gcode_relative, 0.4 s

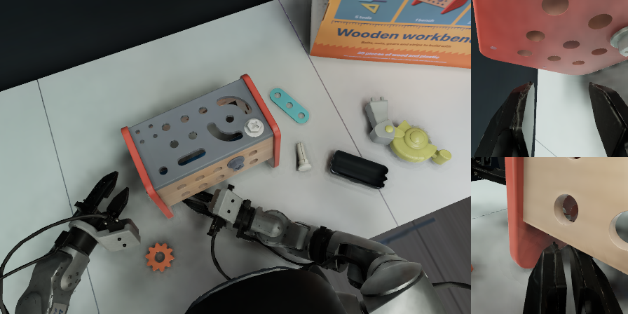R 263 48 47, 66 75 -6, 75 -66 -1, 8. L 316 151 100, 69 -66 -30, -43 -3 -90, 43. Camera 103 10 739, 28 -11 -95, -36 -93 0

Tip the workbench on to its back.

T1 G91 G1 X11.2 Y-2.9 Z18.9 A-9.1 B-12.6 C1.8 S7.0
T2 G91 G1 X0.0 Y0.0 Z0.0 A0.0 B0.0 C0.0 S42.0
